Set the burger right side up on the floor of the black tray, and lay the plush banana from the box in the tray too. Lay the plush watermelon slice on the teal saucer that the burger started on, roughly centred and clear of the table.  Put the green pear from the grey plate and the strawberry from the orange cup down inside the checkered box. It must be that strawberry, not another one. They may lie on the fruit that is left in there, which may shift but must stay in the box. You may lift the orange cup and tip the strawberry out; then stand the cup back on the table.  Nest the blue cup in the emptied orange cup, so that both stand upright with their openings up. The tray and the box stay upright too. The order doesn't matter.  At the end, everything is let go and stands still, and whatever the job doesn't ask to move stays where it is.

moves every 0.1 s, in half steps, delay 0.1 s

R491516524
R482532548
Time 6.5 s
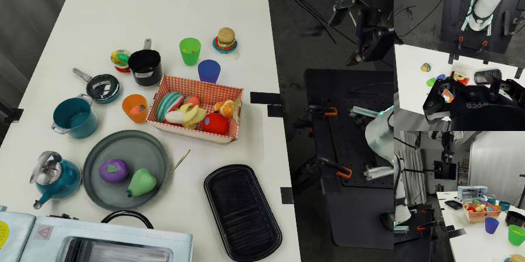C563 R566588341508599511515510402088e679515330

R479536556
R475544571498500501500
R472548577
R471552584
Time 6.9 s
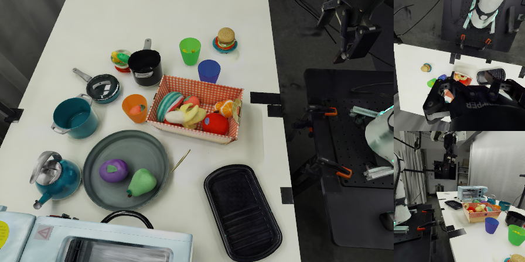C563 R563593347508599510513509401088e676514330

R479540565
R479540565
R475542569500496500500
R472548581499498503500
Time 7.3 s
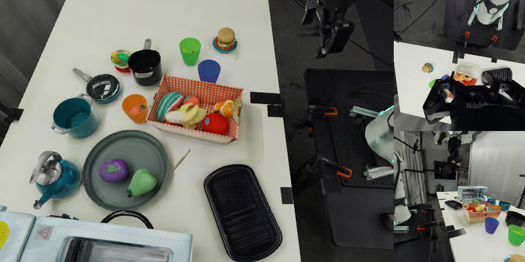C563 R559600356507599509513508401088e670511331

R479538565
R480542566
R477542570
R473548581500496500500
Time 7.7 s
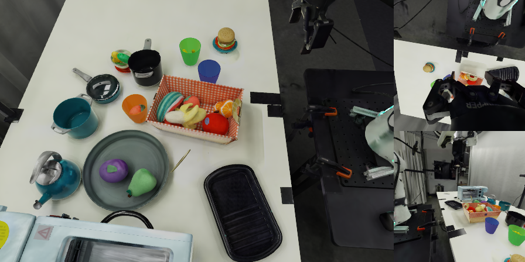C563 R555606365506600508512507401088e664509332

R479536565
R477538570
R471538575500498500500
R467544586
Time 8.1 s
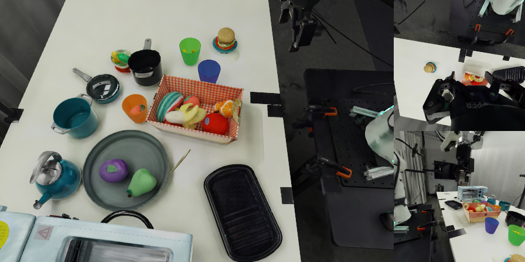C563 R553613373506600507512506401088e657507334

R475534571
R474536573500498500500
R471538575
R466544584
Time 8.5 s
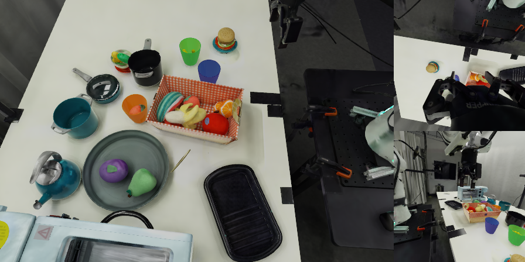C563 R549619382505600506512506401088e648506337

R474534567
R472538568497498499500
R466542571
R464546579495498503500
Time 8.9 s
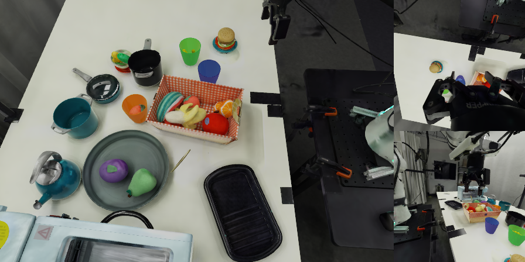C563 R546625392504600507512506401088e639506340

R470536564
R469540567
R466542571
R462548579496500502500
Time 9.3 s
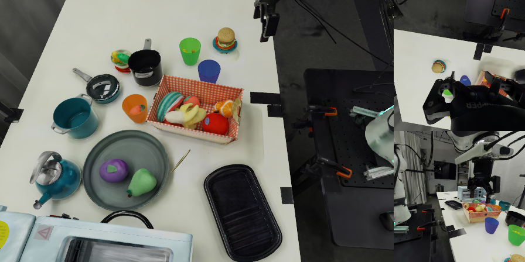C563 R543631400504600505512505401088e629507343

R470538564
R471542571
R468544574496498502500
R463548583
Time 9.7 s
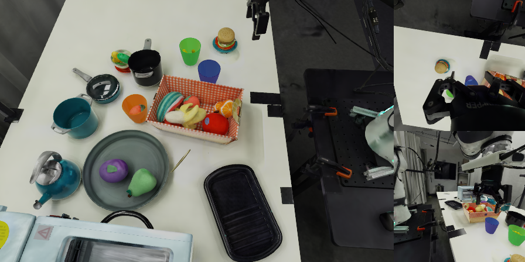C563 R539637409503600504511503401088e619510346

R471538566
R468542570
R466546573498498501500
R463550581497500503500
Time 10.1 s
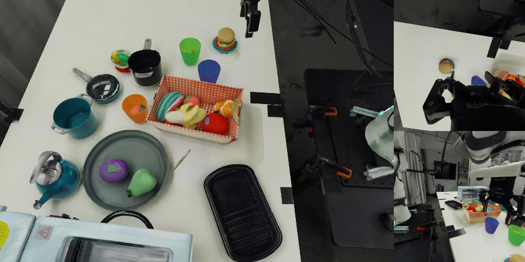C563 R536643417503600503511503401088e609514349

R469540567
R467546568
R463548568496498502500
R459552569495498504500
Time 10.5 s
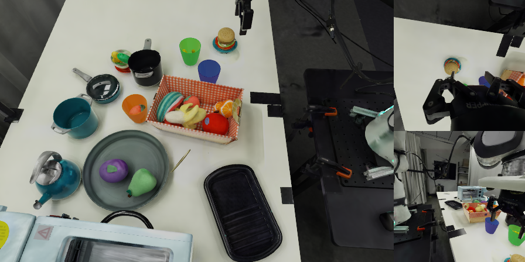C563 R533649427502600502510502401088e601519354

R466544560
R471546551
R473542541
R473538532
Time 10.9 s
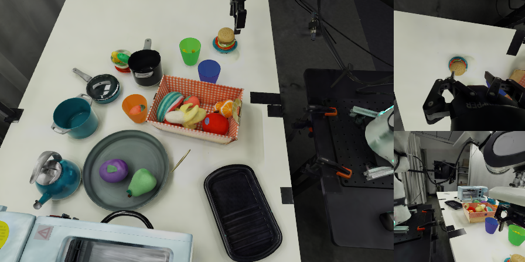C563 R530656435502600501510501401088e594525359

R476534529
R479528525
R482524524
R483520521
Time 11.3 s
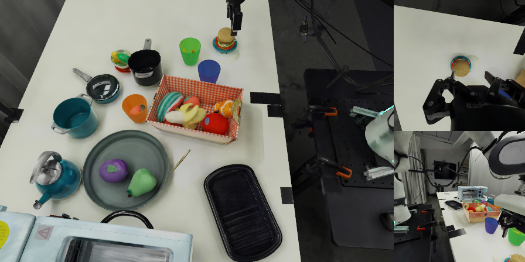C563 R528661438502600501510501401088e591529362

R483518521
R484518518
R484518518
R486514513
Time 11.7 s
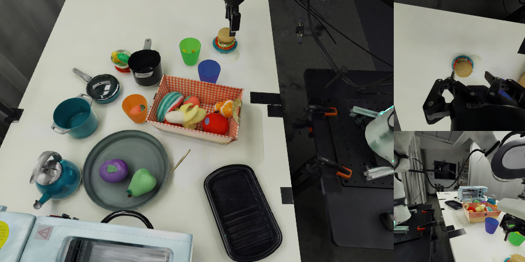C563 R527663440502600501510501401088e589531363

R487510510
R488506508
R490504507
R490502507
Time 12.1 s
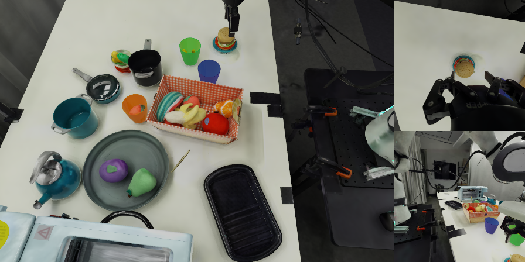C563 R527664440502600501510501401088e589533364

R494502505
R495502504
hold
hold
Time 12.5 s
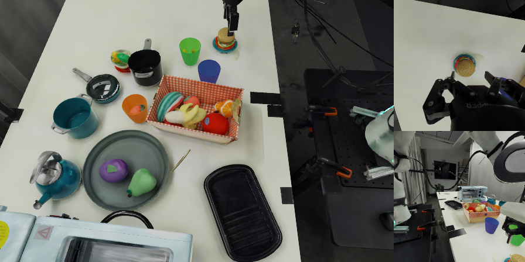C563 R526664441500600500511500401088e589533365

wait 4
R502510508
R501520517
R501536517
R500544513
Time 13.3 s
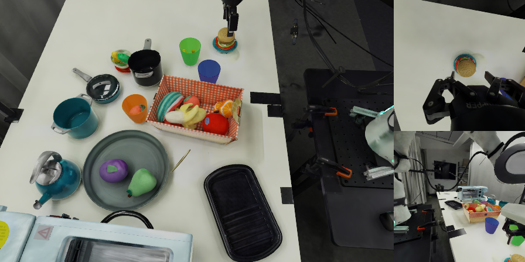C563 R526665442500600500511500401088e588534365

R499546507
R497542503
R497532503
R495526504
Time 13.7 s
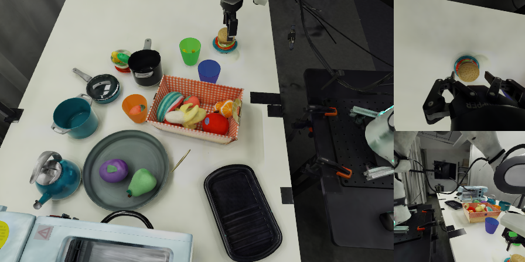C563 R526672443501600500511500401088e586538368

R495520504
R497518503
R497520503
R499516503
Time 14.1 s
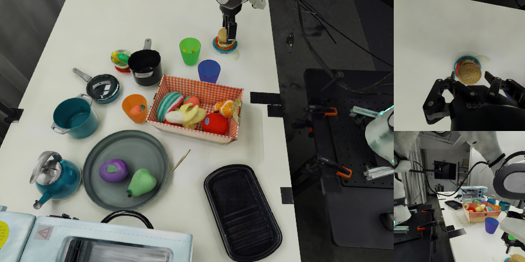C563 R526675443501600500511500401088e585540368

R499512503
R499506503
hold
hold
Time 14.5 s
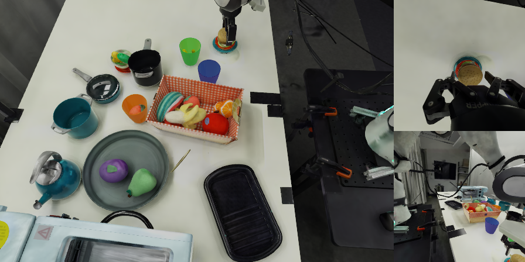C563 R526677443501600500511500401088e584541369

hold
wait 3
R500500500498500501460
R500500500498500501460
R500498500500500500460
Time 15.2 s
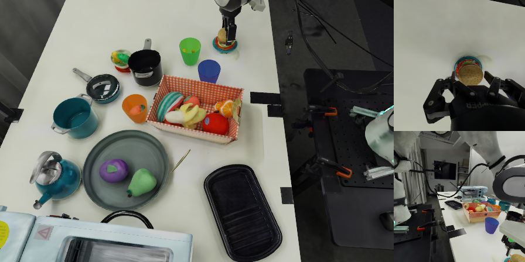C563 R526677443500600500511500401081e584541369

R500498500500500500460
R499498498499500498460
R503498497499500498460
R502464495499500498460
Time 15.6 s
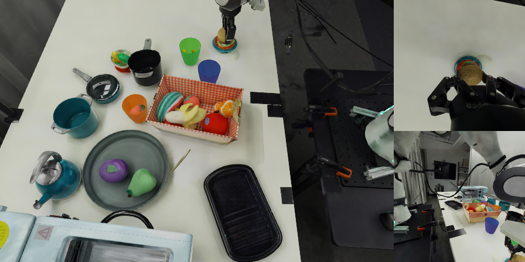C563 R526677444500600500511500401063e585540369

R502428490499500498460
R503392463
R507362435499498498490
R515372409
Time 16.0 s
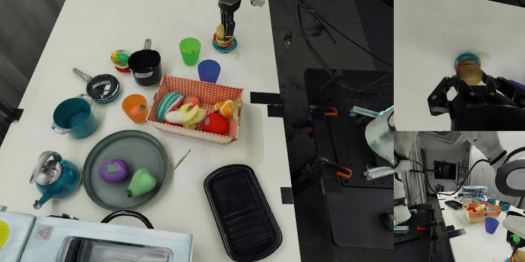C563 R523670443498600500512500401063e586537368

R525396392500498496490
R533422386501500493490
R537448413501502493490
R538460414501502493490
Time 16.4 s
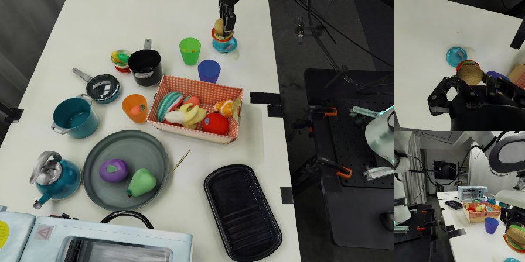C563 R521657431497600499515500401063e592527360

R535462413502502495490
R533462405502502495490
R530466422505504496490
R527464419505504496490
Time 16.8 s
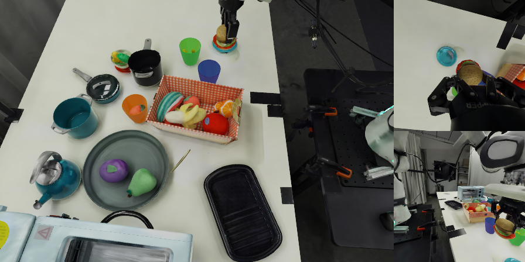C563 R522653419499600498516498401063e597522354

R527464415505504497490
R525464407
R525468425
R523466421504502500490
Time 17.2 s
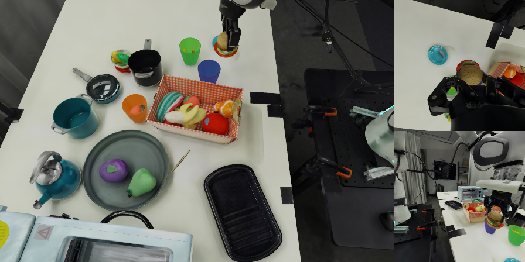C563 R523651407500600498517498401063e601518350

R524466418
R523464408
R521468422
R520468418504502500490
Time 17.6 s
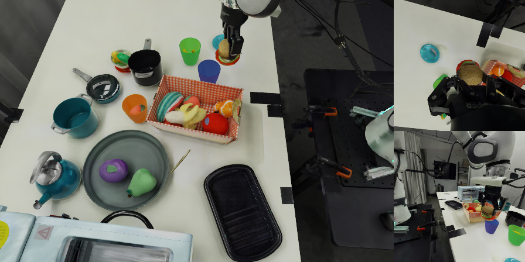C563 R523648396501600498517498402063e605515346

R521468416
R521466407504500500490
R519470423
R520468420
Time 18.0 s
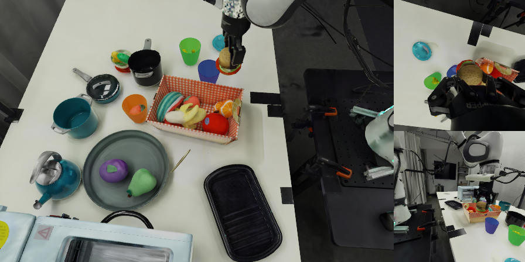C563 R523645384501600498519498402063e610512343

R522468419
R522466409
R523470426
R524470423504502500490
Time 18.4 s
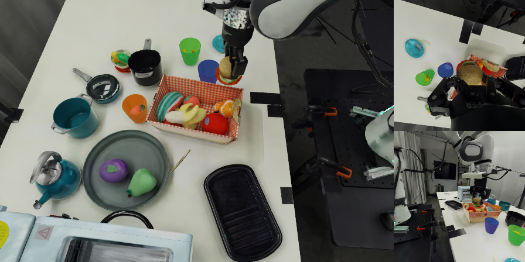C563 R522642372500600498519498402063e614510340

R527468419
R527466410504500498490
R526470427
R527470426
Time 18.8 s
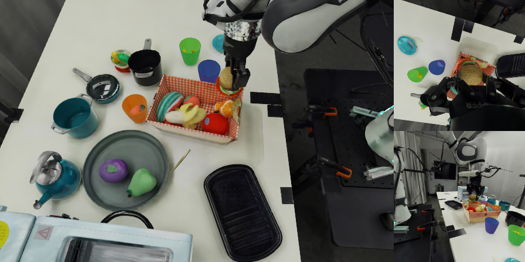C563 R522640360499600498521499402063e618509337

R527468424
R526468413
R525472431
R526470428505502497490
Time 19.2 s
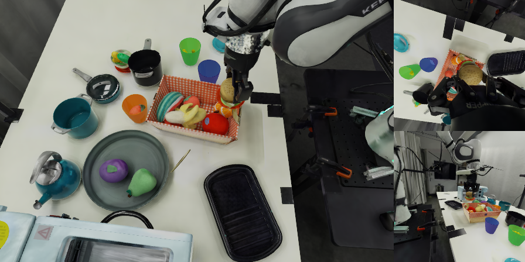C563 R522637348499600498521498402063e622508335

R526470428
R526468418505500497490
R525472435
R526472433
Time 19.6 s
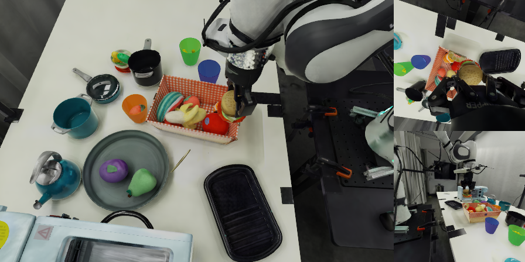C563 R522634336500600498523498403063e624507333

R525470431506502499490
R525468420506502499490
R523472436506504499490
R523474434505504497490
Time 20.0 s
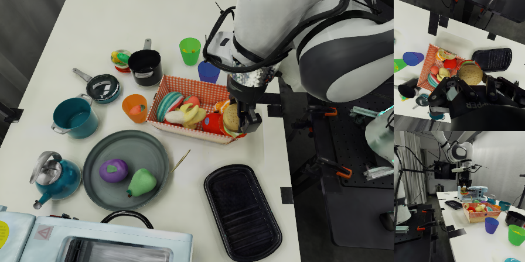C563 R522632325500600498524498403063e626507332

R520474434505504497490
R517474422
R513476437
R514488434504502500490
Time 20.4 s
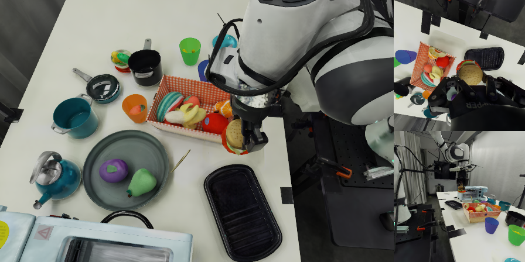C563 R523630313500600498525498403063e627507330

R513500432
R510512422
R507512439
R501538453504504498490
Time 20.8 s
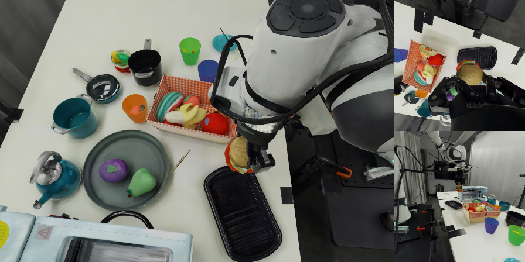C563 R525630302500600499526499404063e626507328

R497562469
R495584474504502500490
R495570480
R499576489
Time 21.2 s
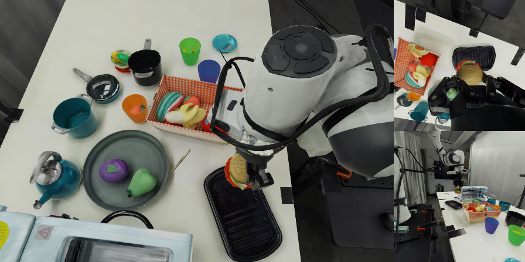C563 R525637296501600498527498404063e621508327

R500580496
R501588502
R503572503
R503578503505500502490
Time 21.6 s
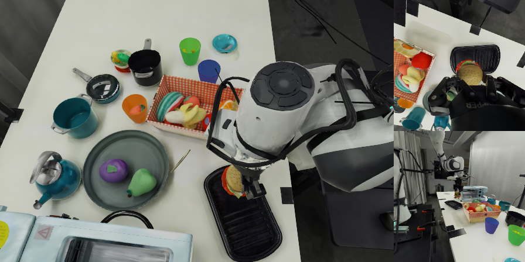C563 R524649295501600498527498404063e612511325

R503580503
R504586505
R504574505
R505566506
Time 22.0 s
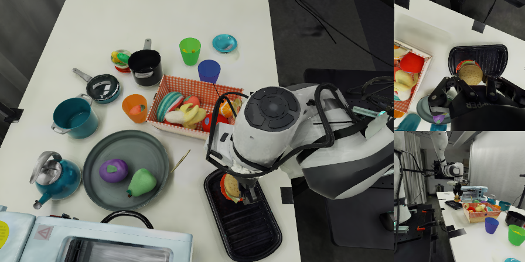C563 R525661295501600498528498404063e604515323

R502556508
R499548507
R499540507
R496534506
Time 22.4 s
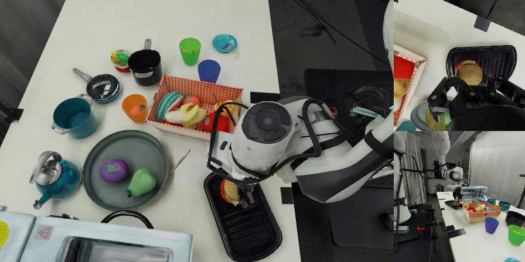C563 R525670295501600498528498404063e598518322

R495528504
R495524504
R495520504505500502490
R497520503
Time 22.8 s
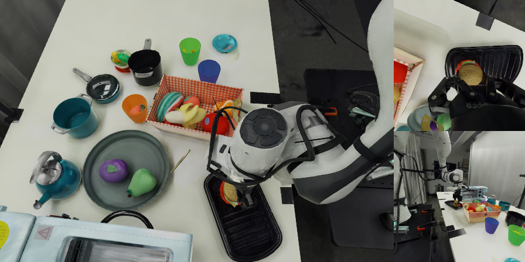C563 R525674295501600498528498404063e594521322

R497520503
R498514505
R496510506
R496504506505502502490
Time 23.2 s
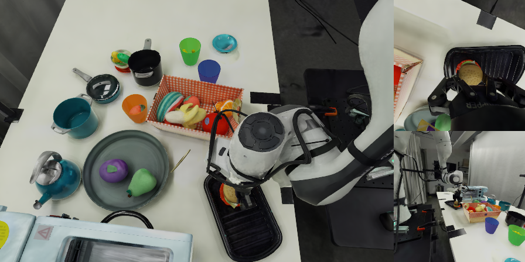C563 R525677295501600498529498404063e592522321

R496500506505502502490
R498500505505502502490
R499500507505502502490
R500500504
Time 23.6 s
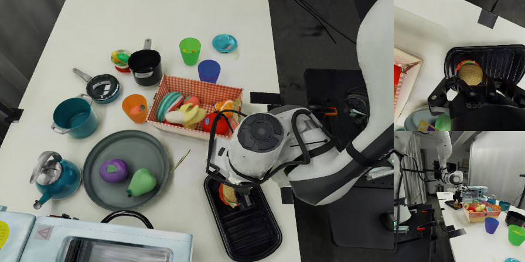C563 R525677295501600499529499404063e592522321

hold
hold
hold
hold
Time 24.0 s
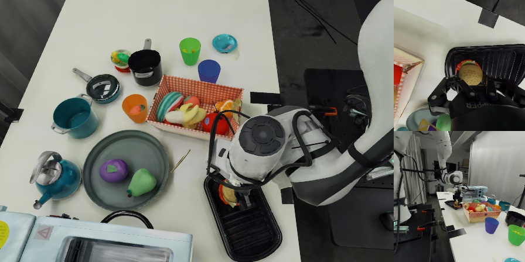C563 R525677295501600501528500404063e592522320

hold
R501498502500500500519
R501498502500500500519
R502498499500500500519
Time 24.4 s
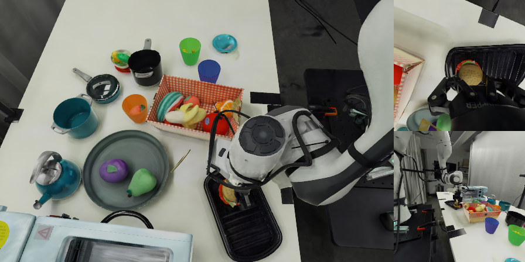C563 R525677296501600501528501404066e592522320

R502496499500500500513
R501460502
R501422502500502500500
R490386527500506500500
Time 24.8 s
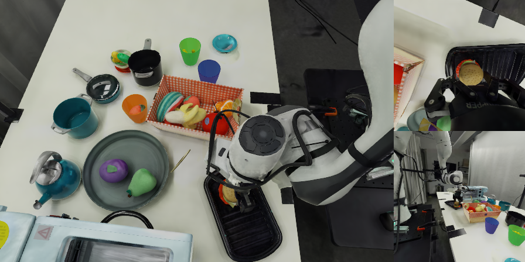C563 R524676296500600501528501404082e594522321

R484360551499508498500
R481378573499510498500
R479406584497508497500
R479436584496506495500
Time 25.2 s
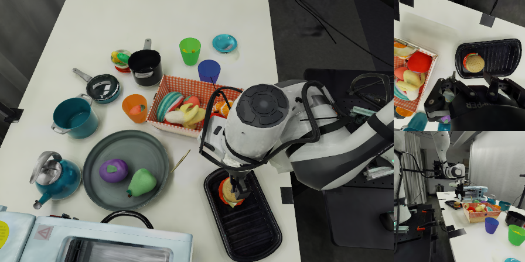C563 R519660303498600502523503403082e602516324

R489464562495502494500
R484478560495502494500
R478484563495502494500
R472484573496502495500
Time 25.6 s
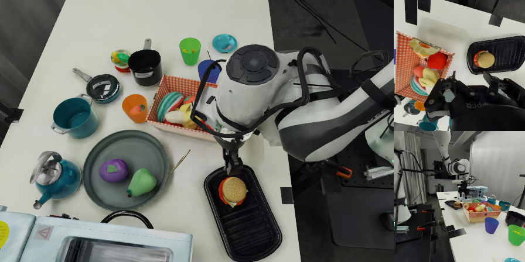C563 R516654314498600502519503402082e606514328

R475488560496500495500
R471492562493500494500
R469496563493502494500
R463498572493502494500
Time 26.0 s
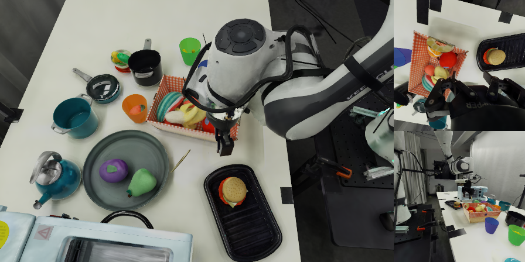C563 R511652325498600503517503401082e605514330

R468500559493502494500
R466502560493500494500
R464504561493500494500
R462504566493502494500
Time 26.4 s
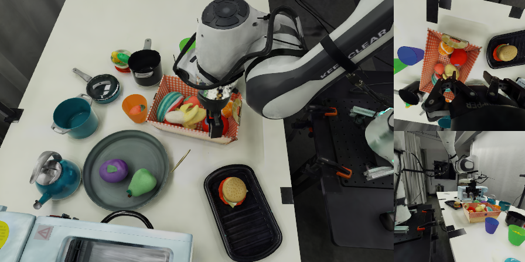C563 R506651336498600503514503401082e602515333

R467504557493502494500
R469512547493500494500
R473516537493498494500
R478520528491498495500
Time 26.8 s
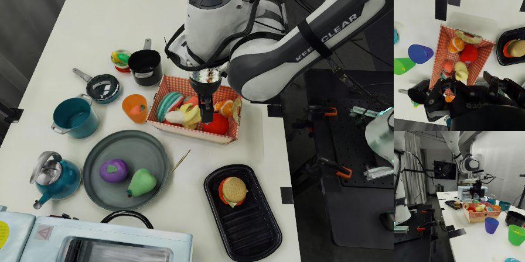C563 R502651346498600503511503401082e599517335

R480520523491498495500
R484518518492498497500
R487516515494496496500
R487514510492496497500
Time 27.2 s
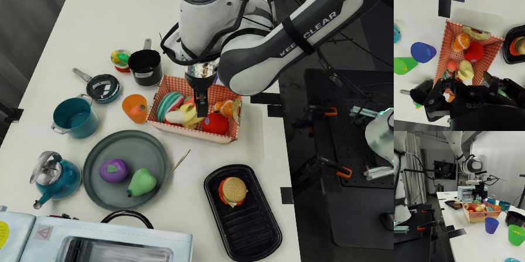C563 R500653351499600503510503401082e596519337

R487512510492496497500
R488512512492496497500
R489512509492498497500
R492510506492498497500
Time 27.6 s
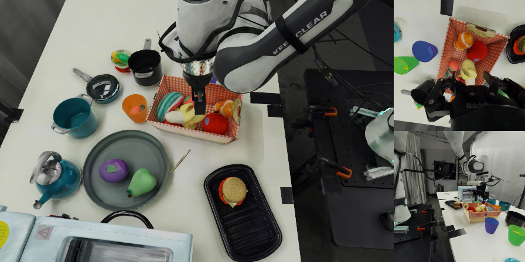C563 R498654354499600503510503401082e594520337

R495508498492496497500
R496506495492496497500
R497506495492496497500
R497506495492496497500
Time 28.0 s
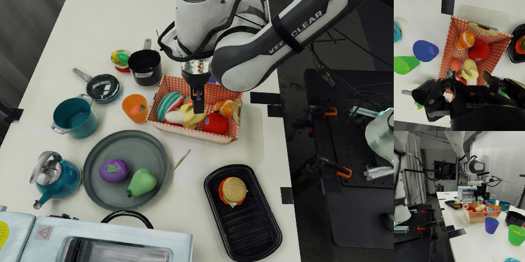C563 R498654354499600503510503401082e594521338

R498504496494496496500
R498504496
R498502496
R500500496
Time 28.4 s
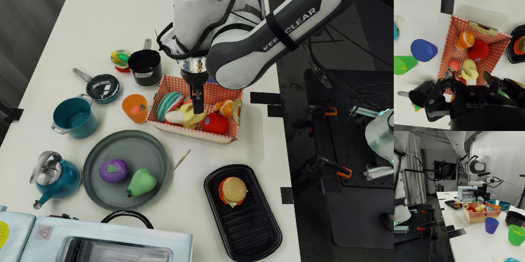C563 R497655354500600500511500401082e593521338

R500500496
hold
hold
hold
